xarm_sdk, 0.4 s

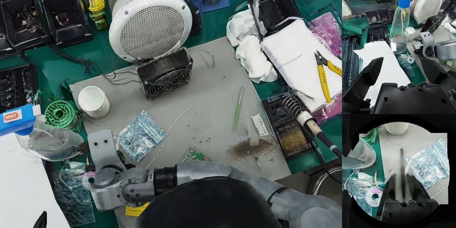R 241 131 12, 52 0 -85, -4 -100 -3, 23. L 156 281 185, 77 -30 -57, -34 -94 4, 82. Camera 113 26 714, 25 -8 -96, -29 -96 0
right.set_servo_cartesian([240.8, 130.8, 11.7, -177.9, -31.4, -3.6])
right.set_gripper_position(240)
left.set_servo_cartesian([156.1, 281.0, 184.8, 176.4, -55.1, -16.8])
left.set_gripper_position(850)

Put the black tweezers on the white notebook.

right.set_servo_cartesian([240.8, 130.8, 11.8, -177.9, -31.2, -3.6])
right.set_gripper_position(204)
left.set_servo_cartesian([156.0, 281.1, 184.9, 176.4, -55.1, -16.8])
